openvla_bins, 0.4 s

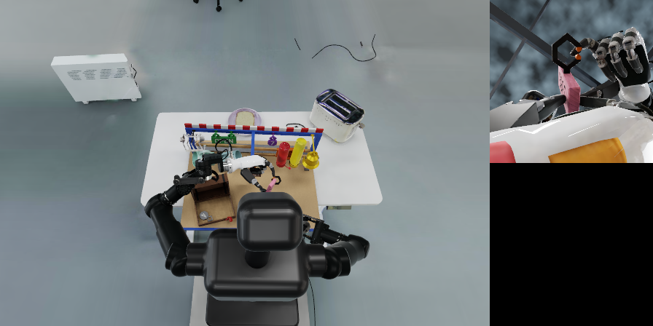R 93 113 1070, -4 -64 -77, -79 -45 41, 11, tips -43 125 186, -51 167 198, -51 123 149, -71 125 142, -93 128 136. L 82 69 1033, 65 75 -8, 72 -58 38, 63, tips -1 123 174, 1 206 183, 17 140 131, 32 150 122, 53 158 115. Camera 1299, 0 -51 -86

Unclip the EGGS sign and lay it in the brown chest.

128 128 128 128 128 128 0 128 128 128 128 128 128 128 128 128 128 128 128 128 128 128 134 135 127 128 128 127 184 128 128 128 128 128 128 128 128 128 128 128 128 128 128 128
